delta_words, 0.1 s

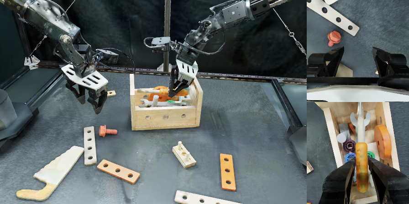R 51 379 628, -43 90 4, 10 0 100, 19. L -184 403 589, 7 99 15, -76 -5 65, 61. Camera 480, 0 55 83, 100 0 0

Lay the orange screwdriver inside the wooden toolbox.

R right 3 down 30 near 4 tipnear 1 tipright 1 close 13 L right 29 up 2 near 41 tipaway 1 cw 25 tipright 4
